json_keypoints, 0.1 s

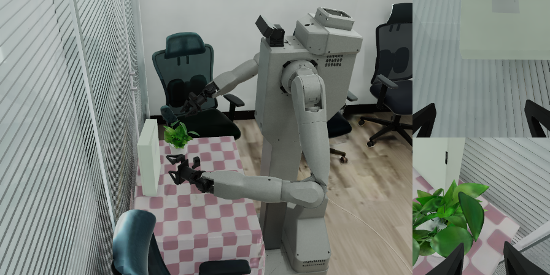R 487 -369 223, 80 44 -42, 57 -77 27, 40. L 585 192 290, 71 -71 -4, -5 1 -100, 89. Camera 564 1581 1384, -9 -82 -56, -99 11 0
{"right": {"points": [391.3, -421.7, 273.6, 469.7, -346.4, 214.8, 503.7, -392.5, 231.2]}, "left": {"points": [499.8, 277.1, 294.7, 582.1, 192.9, 235.7, 587.2, 191.8, 344.2]}}

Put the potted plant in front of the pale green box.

{"right": {"points": [392.3, -420.2, 247.4, 468.2, -344.1, 186.1, 500.9, -394.6, 193.9]}, "left": {"points": [499.6, 277.1, 294.5, 581.9, 192.9, 234.8, 587.1, 191.8, 344.6]}}
